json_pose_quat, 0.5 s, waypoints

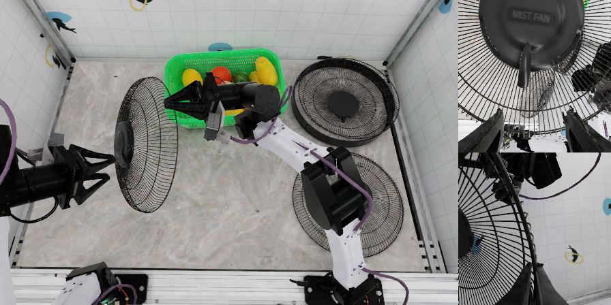R 342 115 347, -31 92 25, 10 -23 97, 3. L 216 239 306, 48 -62 -62, 49 -40 77, 47. Camera -1 -5 857, 42 0 -91, 1 -100 0
{"right": {"position": [0.342, 0.115, 0.347], "rotation": [0.138, 0.092, -0.605, -0.779], "gripper": 0.003}, "left": {"position": [0.216, 0.239, 0.306], "rotation": [0.420, 0.830, 0.350, 0.110], "gripper": 0.047}}

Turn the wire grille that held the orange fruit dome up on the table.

{"right": {"position": [0.342, 0.114, 0.348], "rotation": [0.137, 0.093, -0.604, -0.779], "gripper": 0.000}, "left": {"position": [0.232, 0.225, 0.272], "rotation": [0.428, 0.845, 0.289, 0.137], "gripper": 0.048}}
